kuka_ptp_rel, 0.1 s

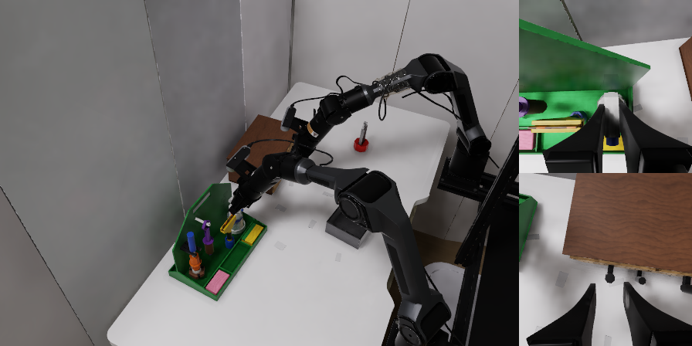R joints 32 120 -90 -17 39 31, 450 -69 119, 44 9 -89, 21 -98 0, 28. L joints -22 124 -93 21 34 -32, 513 148 123, 54 0 -84, -6 -100 -4, 14. Camera 95 842 1046, 32 -63 -71, -89 -45 0

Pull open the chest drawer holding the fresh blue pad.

R: PTP_REL {A1 -0.27, A2 1.65, A3 -0.29, A4 -0.35, A5 -1.26, A6 0.25}
R: GRIP(27.8)
L: PTP_REL {A1 -0.05, A2 0.18, A3 -0.12, A4 -0.05, A5 -0.03, A6 0.08}
L: GRIP(0.0)
